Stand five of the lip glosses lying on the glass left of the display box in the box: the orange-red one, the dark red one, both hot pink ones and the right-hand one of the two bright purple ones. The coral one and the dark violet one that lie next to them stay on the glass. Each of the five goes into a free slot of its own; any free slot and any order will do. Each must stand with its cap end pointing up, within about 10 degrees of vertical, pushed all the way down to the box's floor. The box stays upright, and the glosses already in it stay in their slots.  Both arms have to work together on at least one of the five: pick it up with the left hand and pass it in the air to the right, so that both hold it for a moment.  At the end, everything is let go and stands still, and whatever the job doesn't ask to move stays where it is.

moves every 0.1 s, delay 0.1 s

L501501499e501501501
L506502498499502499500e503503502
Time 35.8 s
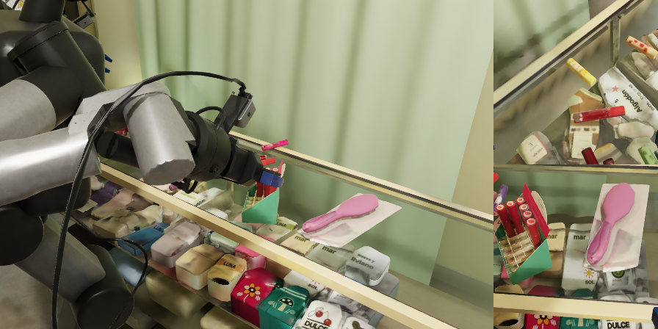C529 R503609435545558568583502444102e408573373 L396611607579559514516501401103e311604552

L512504495498504498500e506507505
L519506492498506497500e510511508
L526507489498507496500e513514510
L531507486497509494500e517517511
L537507481496512494500e521518514
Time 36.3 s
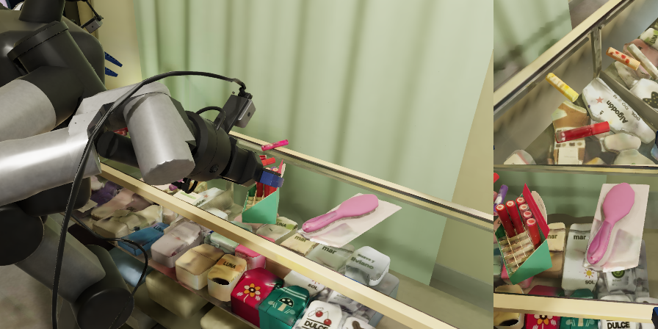C529 R503609435545558568583502444102e408573373 L406614602584555502505496400103e317609556

L542507477496513494500e525519517
L547505472497515493500e529520518
L551503466498518493500e533520519
L553500460498520493500e538518521
L554497453499521493500e542517521
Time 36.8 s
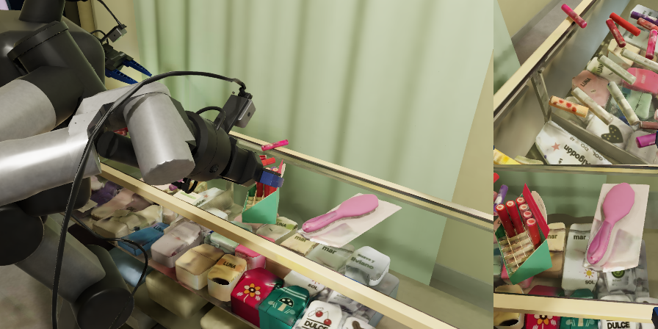C529 R503609435545558568583502444102e408573373 L430616587586544475476492403103e332618564

L553495447500523493500e545514520
L551493440502525493500e549510521
L547491435504526494500e552507520
L541490430506527495500e555502519
L535491427508528495500e556498518
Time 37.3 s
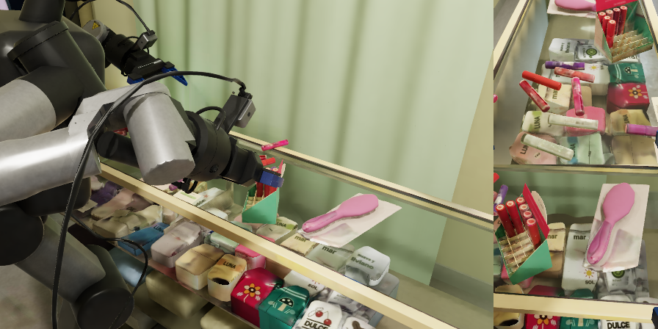C529 R503609435545558568583502444102e408573373 L454613556572538442437500423103e356622574

L527493425510529495500e557493516
L519496425512529496500e556488513
L511500427515528496500e556484511
L503505432517528496500e554480508
L497511438519527496500e552476506
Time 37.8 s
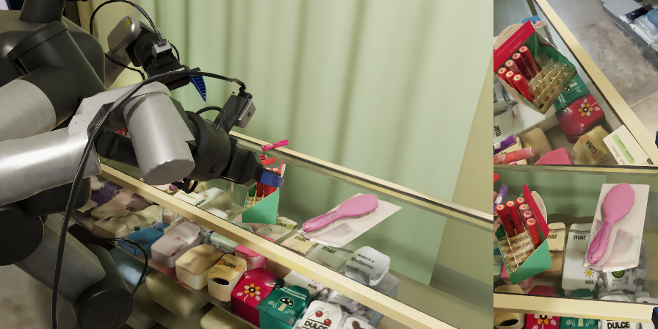C529 R503609435545558568583502444102e408573373 L463613519539550423408519466103e384616580

L493516446520526497500e550472503
L488521455522525497500e547469501
L487525466524523497500e543467498
L486529476524522497500e539465496
L487531486525520496500e535464495
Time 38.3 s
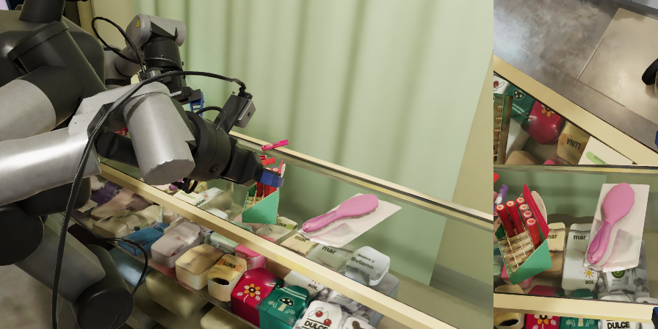C529 R503609435545558568583502444102e408573373 L457624498512577438405528517103e406601580

L489531497525518496500e531464493
L491530506525517497500e528465492
L495528514524515497500e524466491
L498524519523513497500e520467490
L500521524522511497500e517469490
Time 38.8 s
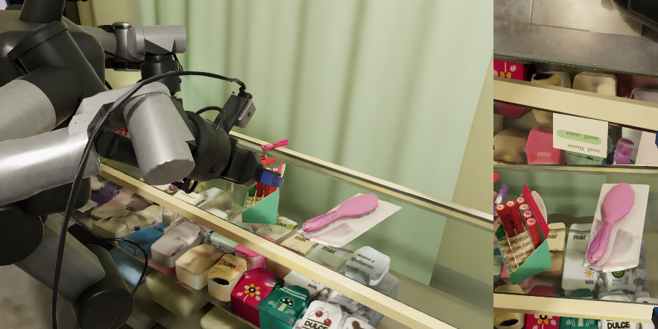C529 R503609435545558568583502444102e408573373 L453639501504596473417518553103e419584576

L503517526521509496500e514471491
L504513527519507497500e511474491
L505509526516506498500e509477492
L505506523513505498500e506481493
L505504519511504498500e505485494
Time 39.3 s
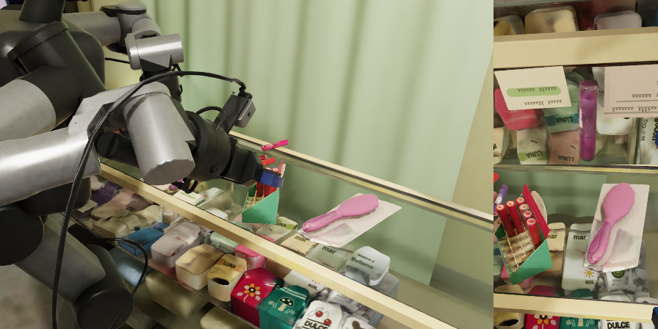C529 R503609435545558568583502444102e408573373 L455645514507600503425504566103e425572572

L504502514508503498500e503489495
L503501509505502499500e502494497
L501500504e501498499
hold
hold
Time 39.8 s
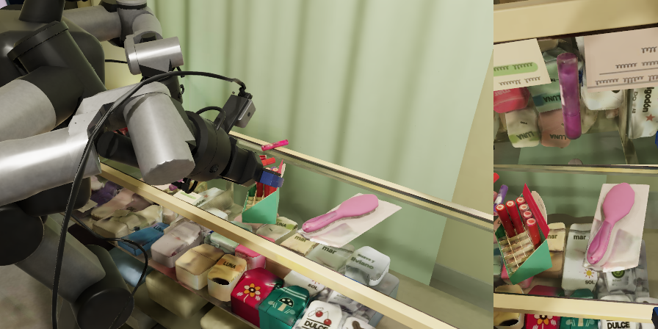C529 R503609435545558568583502444102e408573373 L456646518509599510427499568103e426569571

hold
hold
R501501505499495497460 L500505499500500499460
R501502510497490494460 L500509498500500500460
R501502512496487492471 L497513497500500501460e503491495
R502502512496485491491 L499513497500499500461e503485494
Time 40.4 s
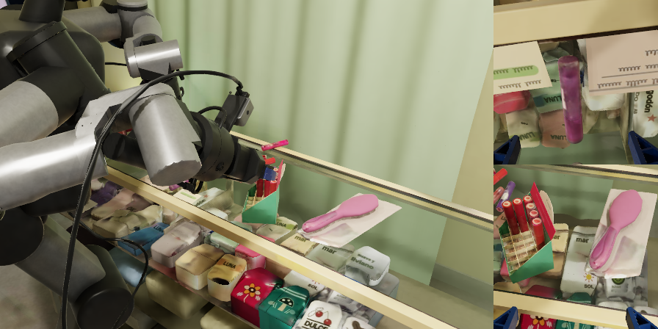C529 R503609438541558571589493454062e412575373 L456649517509599510427500568057e426569570

R502502512496484490500 L500511500501499500474
R502501512496484490500 L499511499500499500489
R502500507498490495500 L499507498e502488495
R502501506498491495500 L498507498e503483493
R501502508497489493500 L500507501
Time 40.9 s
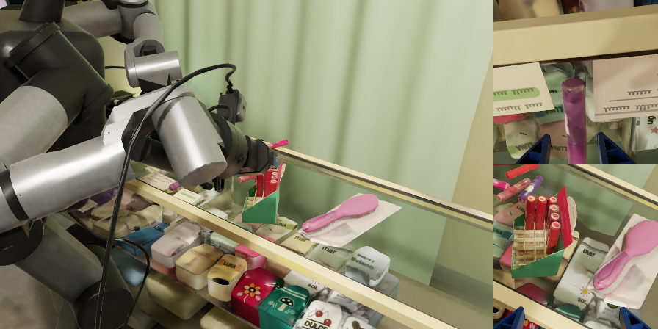C529 R504610442532557576595477478060e419578372 L456653516510599510426500568030e428564568

R501501508497490494500 L499507500
R501501507497491495500 L500507500e502491494
R501501507497491494500 L499508499e503489493
R501501507498491495500 L500506502
R501501505498493496500 L500505500
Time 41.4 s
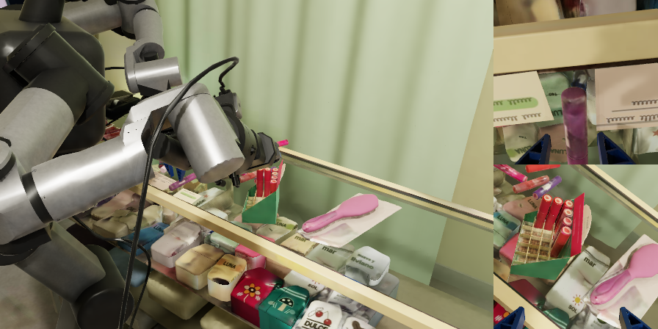C529 R504611446524558577594466496060e426579372 L455657516510599511426500568030e429560565

R501501504497489494500 L500504500
R500501504496485491500 L499505500e502495496
R501500504496484490500 L499505500e502494495
R501500504496484490500e517490500 L500504501
R501500504496484491500e517486500 L500504500
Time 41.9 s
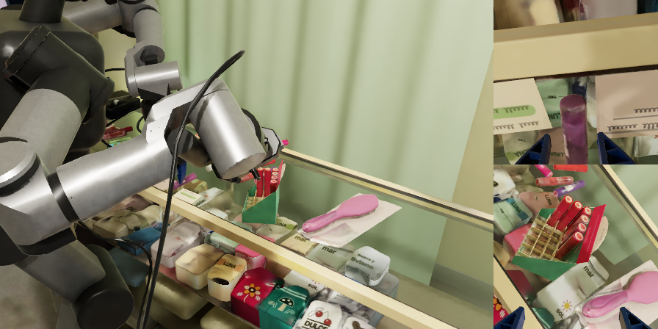C529 R505611448514560578585452522060e433579372 L455659516510599511426500568030e429559564

R501502502495485492500 L500504500
R500501502497491495500 L499503500
R500500503498491494500 L499503500
R500501503496487492500e512486501 L499504499
R501500502497490495500e510482500 L499503499
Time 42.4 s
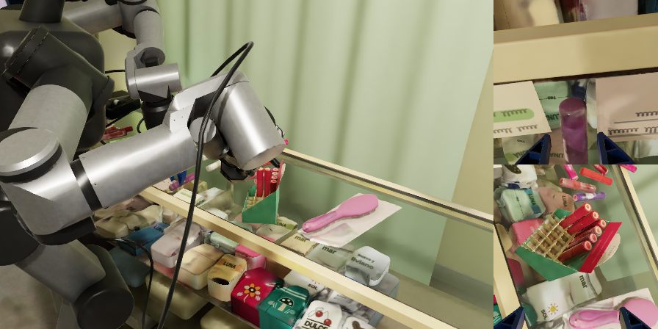C529 R505611450505564576570443543060e439575372 L455660516510599511426500568030e430560563

R500502501497491495500 L500503500
R500503501496488493500 L500504500
R500501502497490494500 L499504500
R501500502497491494500e509486502 L499503500
R501501502497490494500e509483502 L499504500
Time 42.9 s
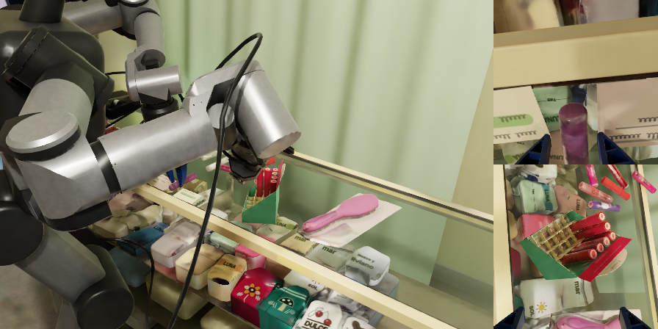C529 R504611451499568573555439558060e444570373 L456661516510599511426500568030e430561563

R501501501497493496500 L499503499
R501501502498495497500 L499503499
R500502502498494497500 L500504500
R500501502499496498500 L500504500
Re501491500 L499502500
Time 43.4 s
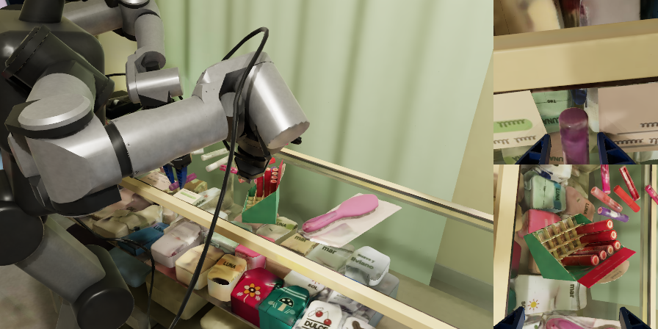C529 R505612452495571570544438565060e447565374 L456662516510599511426500568030e430561563

Re500491500
hold
hold
hold
hold
